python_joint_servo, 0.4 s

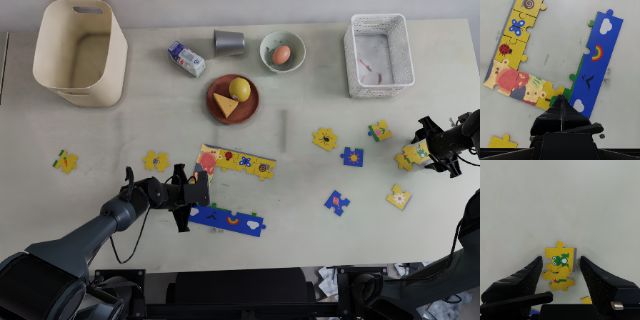R joints -29 123 -80 -1 52 39, 345 -500 13, 0 -1 -100, -93 -38 0, 67. L joints -25 103 -38 -43 27 98, 228 119 15, 4 -35 -94, -100 -9 -1, 0. Camera 156 7 834, 21 -1 -98, -1 -100 0
right.servo_j([-0.508, 2.148, -1.394, -0.010, 0.913, 0.682])
right.gripper.move(0.067)
left.servo_j([-0.441, 1.791, -0.659, -0.757, 0.473, 1.704])
left.gripper.move(0.000)

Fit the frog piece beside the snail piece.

right.servo_j([-0.509, 2.154, -1.395, -0.004, 0.913, 0.675])
right.gripper.move(0.059)
left.servo_j([-0.441, 1.803, -0.660, -0.735, 0.479, 1.686])
